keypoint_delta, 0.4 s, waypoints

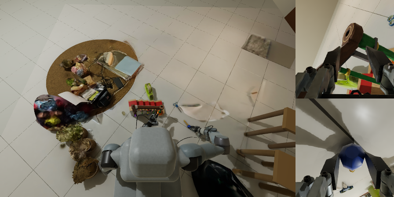R 526 1429 266, -51 77 39, -84 -33 -43, 39. L 124 1202 370, 57 18 80, 32 85 -41, 38. Camera 1453, 2 91 41, 100 -2 0

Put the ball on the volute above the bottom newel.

R486445515460477493525500529 L500500500501504498499496502
